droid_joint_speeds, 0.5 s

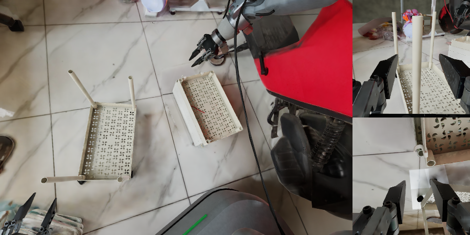R joints 32 50 -137 54 -95 -23 49, 521 -385 221, 12 49 -86, -95 31 5, 33. L joints 90 -59 -40 -77 -38 -34 67, 340 250 265, 65 -76 0, -76 -65 1, 51. Camera 255 19 772, 16 -34 -93, -56 -80 19

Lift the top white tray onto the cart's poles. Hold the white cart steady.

[-0.02, -0.03, -0.01, 0.04, -0.24, -0.01, -0.16, 0.68, -0.01, -0.06, -0.07, 0.00, 0.05, 0.04, 0.06, 0.50]
